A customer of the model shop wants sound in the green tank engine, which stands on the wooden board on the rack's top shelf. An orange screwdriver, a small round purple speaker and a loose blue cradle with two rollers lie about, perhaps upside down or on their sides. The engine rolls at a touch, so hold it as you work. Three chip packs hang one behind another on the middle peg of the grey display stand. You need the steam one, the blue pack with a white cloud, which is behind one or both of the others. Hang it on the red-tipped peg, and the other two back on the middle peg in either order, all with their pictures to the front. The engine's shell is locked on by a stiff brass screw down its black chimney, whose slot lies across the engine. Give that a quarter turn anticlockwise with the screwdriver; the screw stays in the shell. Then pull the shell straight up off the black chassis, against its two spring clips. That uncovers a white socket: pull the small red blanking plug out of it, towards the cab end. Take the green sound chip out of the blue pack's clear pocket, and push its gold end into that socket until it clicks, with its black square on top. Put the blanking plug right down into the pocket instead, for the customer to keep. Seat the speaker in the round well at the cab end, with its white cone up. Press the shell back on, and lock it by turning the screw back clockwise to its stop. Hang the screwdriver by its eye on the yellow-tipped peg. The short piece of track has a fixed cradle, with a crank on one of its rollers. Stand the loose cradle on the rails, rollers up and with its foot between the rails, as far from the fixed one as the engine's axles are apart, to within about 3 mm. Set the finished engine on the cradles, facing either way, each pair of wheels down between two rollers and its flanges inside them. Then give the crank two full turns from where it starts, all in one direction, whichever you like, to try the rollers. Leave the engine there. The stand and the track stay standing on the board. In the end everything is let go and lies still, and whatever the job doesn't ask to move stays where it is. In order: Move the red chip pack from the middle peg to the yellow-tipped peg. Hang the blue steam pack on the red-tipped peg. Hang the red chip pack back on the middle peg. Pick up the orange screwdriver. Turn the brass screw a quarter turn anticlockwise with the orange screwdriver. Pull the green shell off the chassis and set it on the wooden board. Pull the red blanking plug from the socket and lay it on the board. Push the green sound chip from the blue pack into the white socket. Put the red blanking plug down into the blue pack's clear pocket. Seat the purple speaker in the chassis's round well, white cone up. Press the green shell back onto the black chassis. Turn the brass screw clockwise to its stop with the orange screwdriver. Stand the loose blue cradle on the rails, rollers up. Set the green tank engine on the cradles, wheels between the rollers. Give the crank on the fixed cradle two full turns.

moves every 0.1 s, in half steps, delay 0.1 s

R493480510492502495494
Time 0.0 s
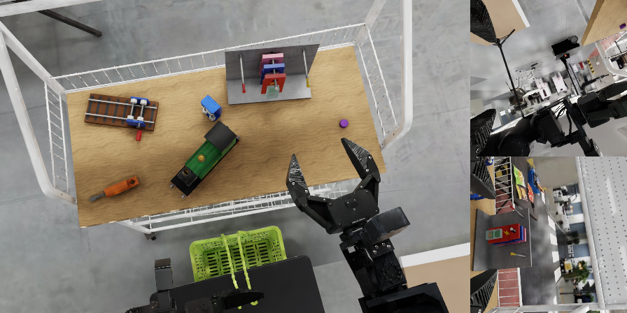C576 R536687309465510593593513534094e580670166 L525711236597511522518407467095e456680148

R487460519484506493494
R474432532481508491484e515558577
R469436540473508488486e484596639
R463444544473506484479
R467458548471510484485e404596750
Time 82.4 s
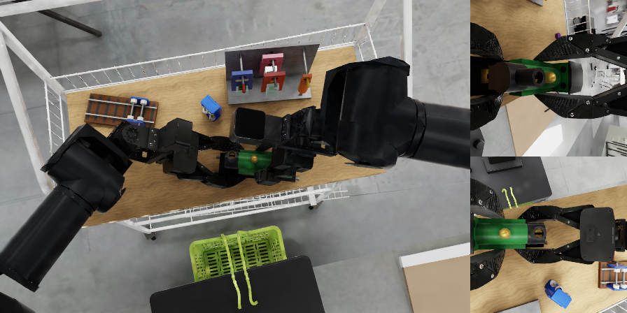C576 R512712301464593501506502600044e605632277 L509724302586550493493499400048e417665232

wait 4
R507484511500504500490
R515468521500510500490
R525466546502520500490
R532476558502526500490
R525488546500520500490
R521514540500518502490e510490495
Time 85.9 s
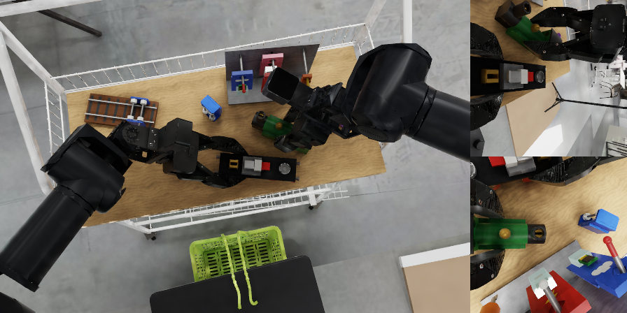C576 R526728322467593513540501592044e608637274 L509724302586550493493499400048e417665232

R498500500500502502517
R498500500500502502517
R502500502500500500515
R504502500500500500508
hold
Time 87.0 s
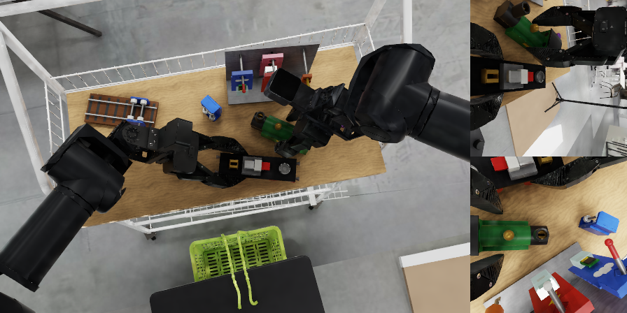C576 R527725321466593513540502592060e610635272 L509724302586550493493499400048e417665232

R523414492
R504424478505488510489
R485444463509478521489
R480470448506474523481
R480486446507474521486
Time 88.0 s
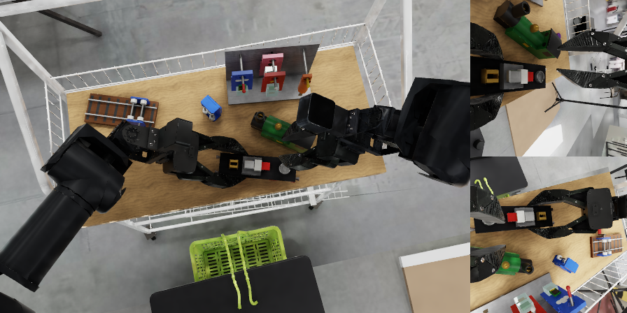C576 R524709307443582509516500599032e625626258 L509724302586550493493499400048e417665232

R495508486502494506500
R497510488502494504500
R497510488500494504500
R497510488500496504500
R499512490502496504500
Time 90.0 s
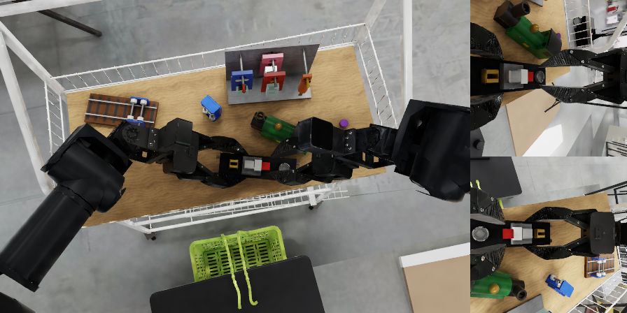C576 R520716301436577504507500600030e626629256 L509724302586550493493499400048e417665232

R488512499
R486510499
R492508497
R496502498498500500470
R498500500498500500470
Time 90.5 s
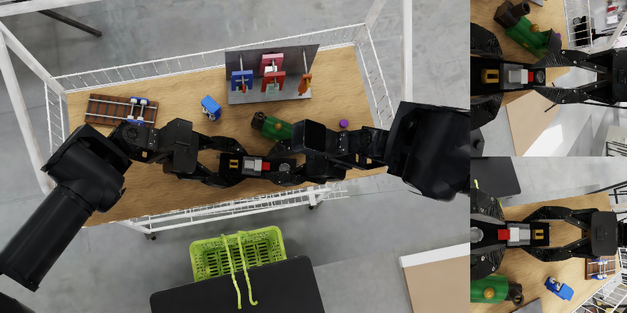C576 R518718300436577504507501600026e625631257 L509724302586550493493499400048e417665232

R496500500500500502479
R496498500500500502486
R496498500500500500486
R496498500500500500486
hold
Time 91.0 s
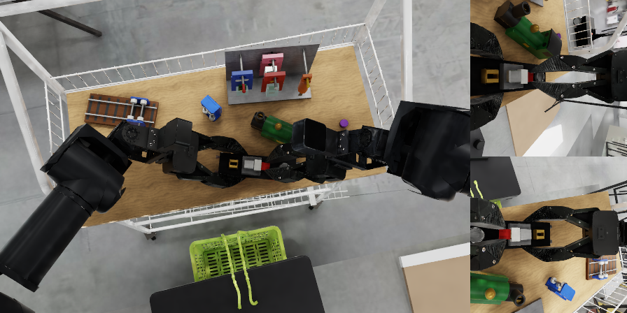C576 R518718300436577504508502600015e625631257 L509724302586550493493499400048e417665232

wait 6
R504500498
R510500499
R518500499
R524500498
R522502500
R522490500 L496502502
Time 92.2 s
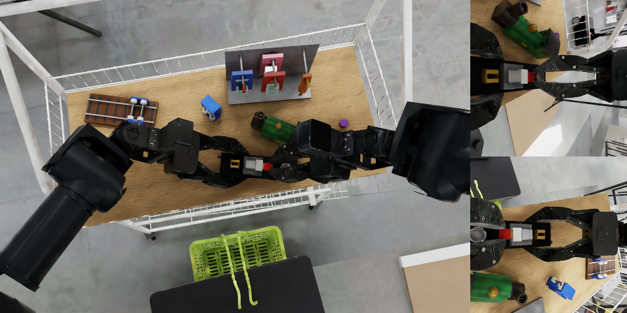C576 R520717300435576504507501600015e626630256 L509724302587550493492499400048e417665232

R522474500 L496502500
R516478501 L496502500
R510494505
R508504503
R508504503
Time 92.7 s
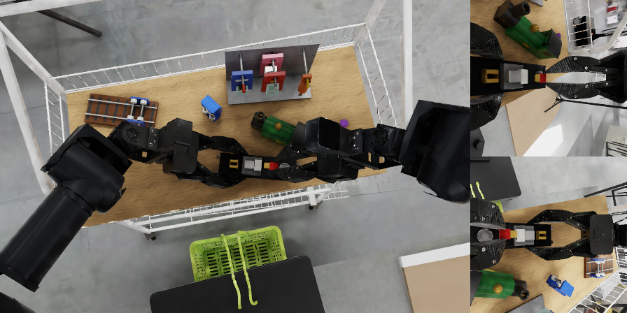C576 R522714300435576503507501600015e628627254 L509724302586550493493499400048e417665232

R510504503
R510504503
R508502503
R506502502
hold
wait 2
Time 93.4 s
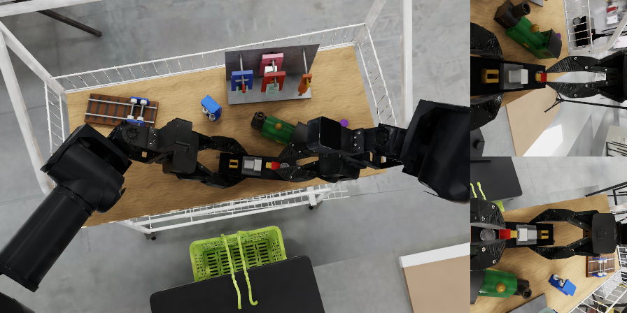C576 R523714300435576504507502600015e628627253 L509724302586550493493499400048e417665232

hold
R522494502500506500490
R542488505500512500490
R558494506500518500490
R564502504500520500490
R560508502500518500490
R556516500500518500490
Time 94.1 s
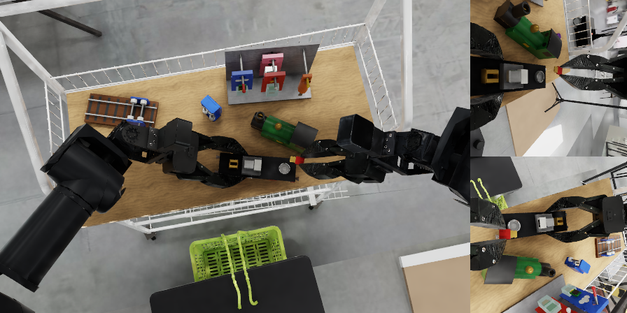C576 R536713302437576513521501598015e633621245 L509724302586550493493499400048e417665232

R560524500498520500490
R560528502498518500490
R548532503500514500490
R538532503498512500490
R530530500498510500490
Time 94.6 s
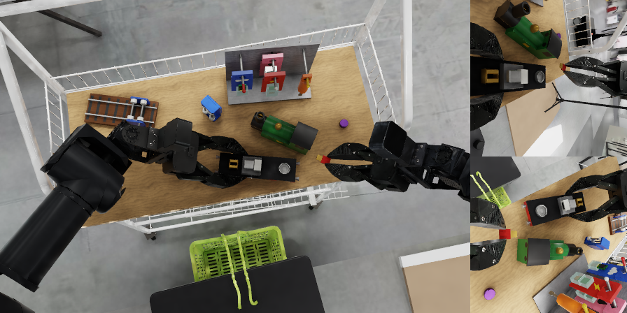C576 R550719304439576522535501594015e636617239 L509724302586550493493499400048e417665232

R526522502500508500490
R518518499
R510518501
R502516500500502500490
R498516498
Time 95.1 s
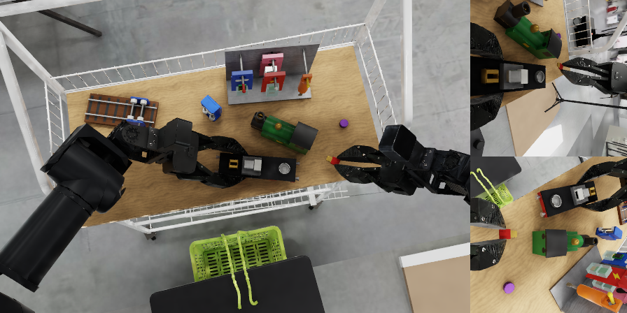C576 R555724304441576525540501592015e636617238 L509724302586550493493499400048e417665232

R498516498
R498518498
R498516498
R498510498
R498504498
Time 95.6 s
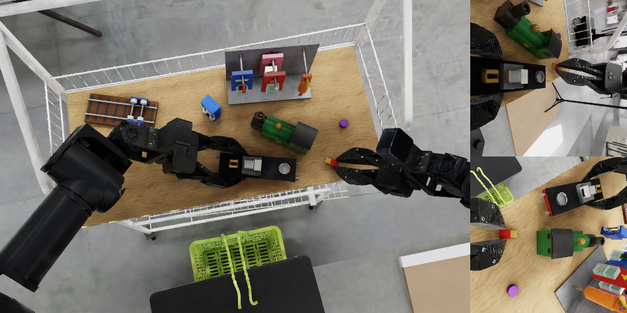C576 R555728304441576525540501591015e635619239 L509724302586550493493499400048e417665232

hold
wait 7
R500500500500500500514
R500500500500500500514
R500500500500500500512
R500500500500500500506
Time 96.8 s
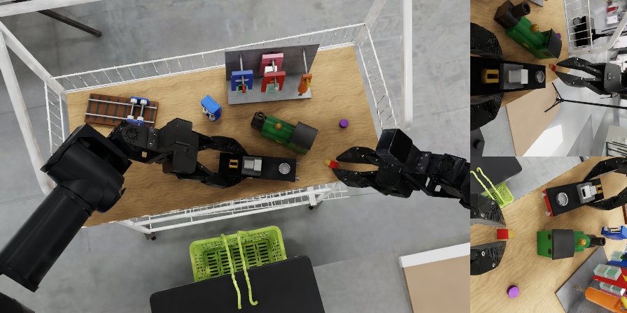C576 R555728304441576525540501591024e635619239 L509724302586550493493499400048e417665232

hold
hold
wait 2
R510478495
R523456490
R513448493509490489500
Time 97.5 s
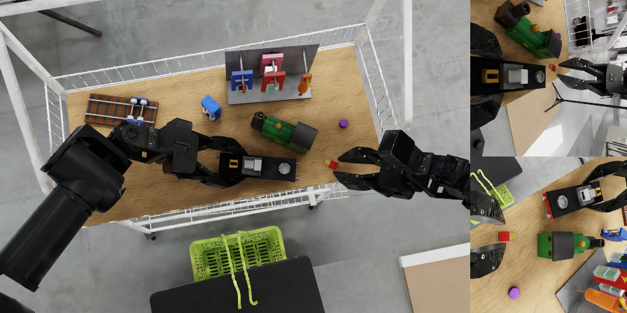C576 R556726303440576525540501592027e636618238 L509724302586550493493499400048e417665232

R490452495518482479500
R470452496520478477500
R472458496518476475500
R468462500520476477500
R466466502520476477500
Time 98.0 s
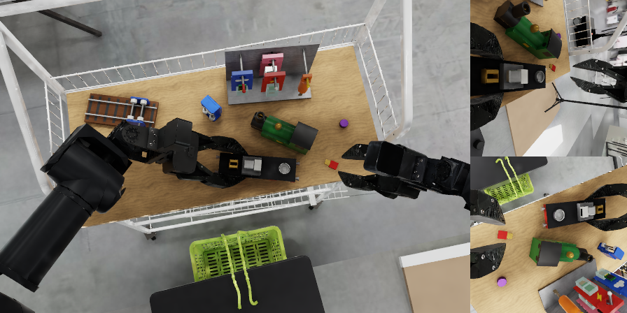C576 R554716301453584527523482596027e637613235 L509724302586550493493499400048e417665232

R468472502518476477500
R468470506518476477500
R468474506518478477500
R465474508520478477500
R468478506518476477500
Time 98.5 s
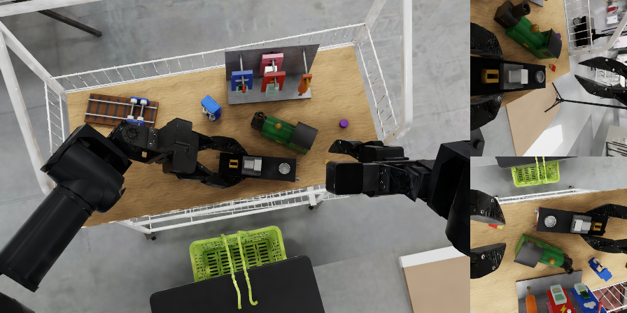C576 R548710303466588533496464593027e634618243 L509724302586550493493499400048e417665232

R468480506518476477500
R469482508518478477500
R468486504516478475500
R470488506516478475500
R470492504516476477500
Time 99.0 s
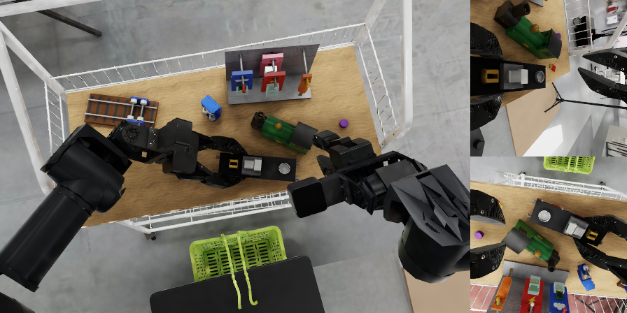C576 R540705306479588543468452582027e626628257 L509724302586550493493499400048e417665232

R473494510516478475500e456514553
R477496512516478473500e450510555
R477502514516478473500
R479500521518480473500
R476498522518480475500
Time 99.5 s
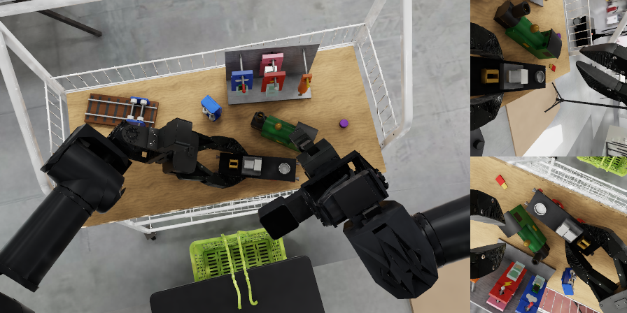C576 R532702309488584553441451564027e613631271 L509724302586550493493499400048e417665232

R476498522518478475500e455496535
R476498526518478473500e458502527
R478504527518480473500
R474500528520480475500
R474502528518480475500
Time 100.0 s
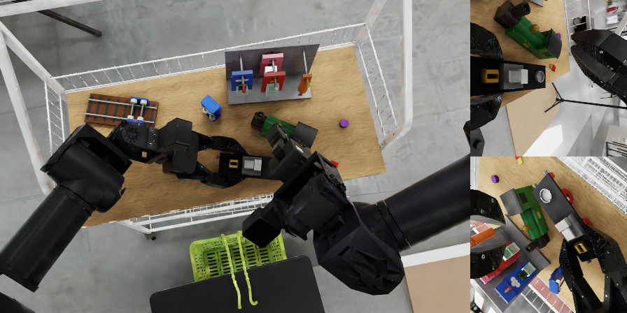C576 R524702315495575566418459540027e599629281 L509724302586550493493499400048e417665232

R474502530518478473500
R474502532520478473500
R474504532520480475500
R474506534518480475500
R471508536520478475500
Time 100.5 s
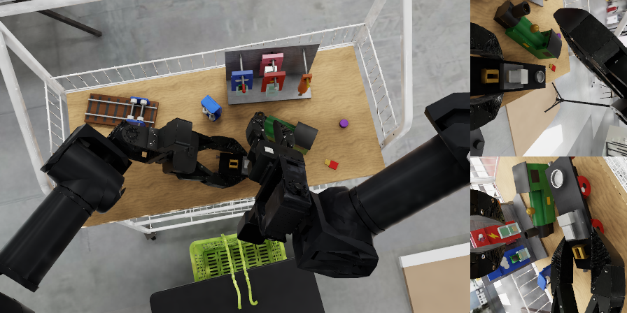C576 R517703321496566575405474518027e588627287 L509724302586550493493499400048e417665232

R471508538520480475500
R486506525511490485500
R488504523509490489500
R486508525511488487500
R486508525511490487500
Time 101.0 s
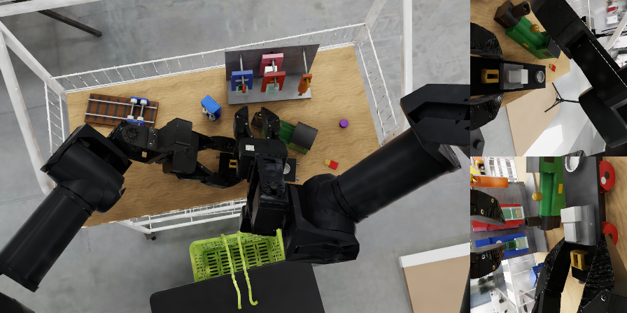C576 R510706329494556583401490500027e580625289 L509724302586550493493499400048e417665232

R488506521509492489500
R495502512504496494500
R495500510504498496500
R493502512504496494500
R491502513505494492500
